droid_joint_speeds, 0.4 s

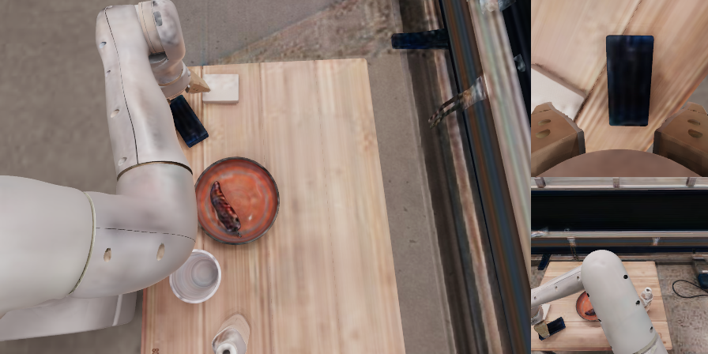R joints 27 56 69 80 -51 77 -18, 426 349 72, 0 0 -100, -89 -46 0, 134. Camera 589 -23 810, 3 23 -97, 99 -10 0

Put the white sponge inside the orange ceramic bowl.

[0.21, 0.11, -0.24, -0.46, 0.08, 0.05, 0.43, 0.00]
